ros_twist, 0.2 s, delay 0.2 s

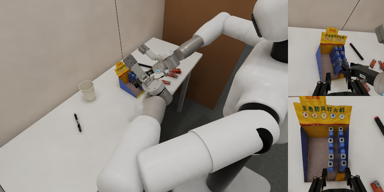R 547 -33 110, 66 -1 -75, -1 -100 1, 37. L 481 90 221, 80 -41 -44, -22 -88 42, 31. Camera 64 535 750, 44 -51 -74, -77 -64 -1

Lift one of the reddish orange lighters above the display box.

right_twist: {linear: {x: -0.045, y: -0.137, z: -0.003}, angular: {x: -0.04, y: 0.28, z: 0.15}}
right_gripper: {position: 0.040}
left_twist: {linear: {x: -0.016, y: -0.039, z: -0.001}, angular: {x: -0.18, y: -0.01, z: 0.16}}
left_gripper: {position: 0.030}
